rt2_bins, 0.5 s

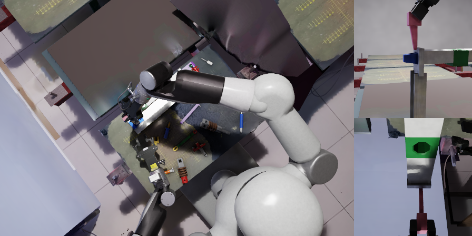R 510 146 267, -2 60 -80, -100 -3 0, 11. L 427 171 93, 97 -24 -1, -24 -97 2, 28. Camera 329 67 1302, 6 -5 -100, -63 -77 0

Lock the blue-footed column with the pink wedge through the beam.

0 129 130 122 130 129 123 255 128 128 128 128 128 128 156
